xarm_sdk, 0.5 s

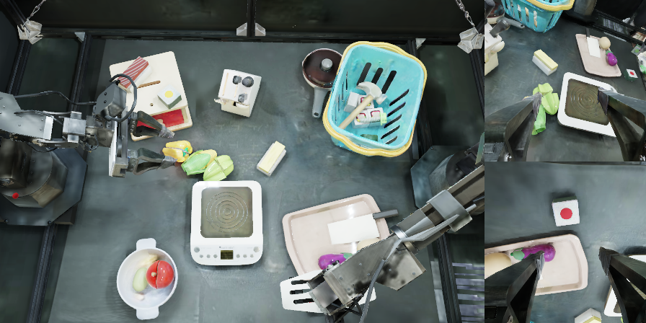R -227 -129 107, 1 -2 -100, -10 99 -3, 56. L 21 155 181, 5 -93 -38, -93 -18 32, 60. Camera -287 18 895, 37 0 -93, 2 -100 1
right.set_servo_cartesian([-227.0, -129.1, 106.6, -178.5, 0.4, -174.1])
right.set_gripper_position(790)
left.set_servo_cartesian([21.4, 154.8, 180.9, 139.8, -60.5, -42.6])
left.set_gripper_position(850)

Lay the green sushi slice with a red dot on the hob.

right.set_servo_cartesian([-238.8, -130.0, 72.5, -179.0, 0.3, -168.7])
right.set_gripper_position(799)
left.set_servo_cartesian([21.5, 154.7, 180.9, 139.9, -60.5, -42.7])
